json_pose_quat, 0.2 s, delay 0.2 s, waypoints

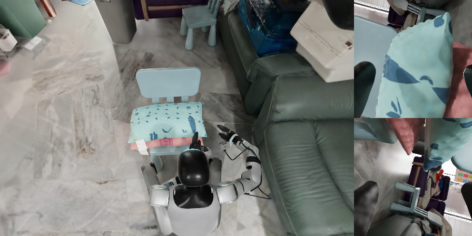R 377 -199 418, 74 63 -25, 13 23 97, 78. L 322 -63 447, 96 -27 -2, -8 -21 -98, 77. Camera -152 49 1418, 53 0 -85, -4 -100 -3
{"right": {"position": [0.377, -0.199, 0.418], "rotation": [0.282, 0.297, 0.731, 0.545], "gripper": 0.078}, "left": {"position": [0.322, -0.063, 0.447], "rotation": [0.357, -0.492, 0.519, -0.600], "gripper": 0.077}}

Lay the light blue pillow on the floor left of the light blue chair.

{"right": {"position": [0.380, -0.201, 0.435], "rotation": [0.297, 0.292, 0.721, 0.554]}, "left": {"position": [0.334, -0.064, 0.443], "rotation": [0.350, -0.494, 0.524, -0.599]}}
